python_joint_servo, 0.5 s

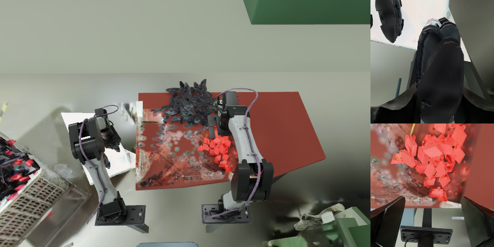R joints 1 87 77 -60 -2 -5, 306 -224 160, 33 3 -94, 10 -99 0, 84. L joints 17 127 77 -29 -3 -18, 377 342 -61, 16 10 -98, 57 -82 1, 37. Camera -141 -41 969, 54 -2 -84, -2 -100 1
right.servo_j([0.014, 1.520, 1.342, -1.054, -0.027, -0.084])
right.gripper.move(0.084)
left.servo_j([0.292, 2.213, 1.337, -0.508, -0.049, -0.313])
left.gripper.move(0.037)

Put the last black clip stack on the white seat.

left.servo_j([0.343, 2.450, 1.340, -0.211, -0.018, -0.227])
left.gripper.move(0.000)
